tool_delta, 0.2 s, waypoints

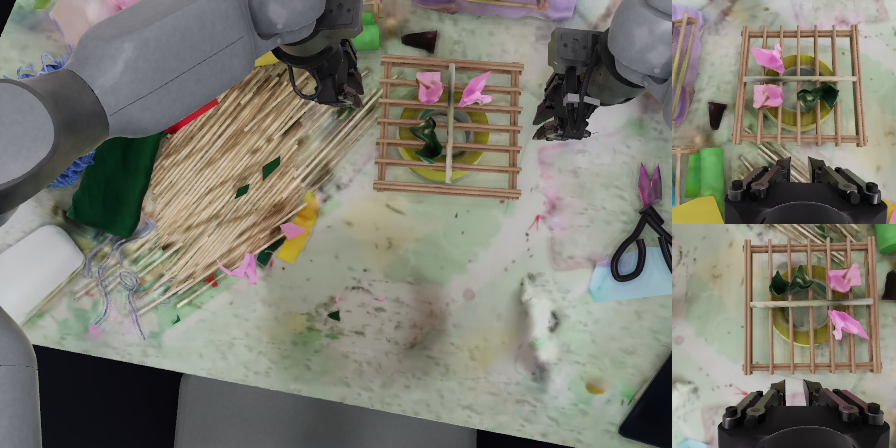R 259 1078 380, -17 99 1, 6 0 100, 21. L 30 1082 424, 34 94 -2, -6 0 -100, 20. Camera 1225, 0 97 23, 100 0 0

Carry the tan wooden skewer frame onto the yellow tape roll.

done
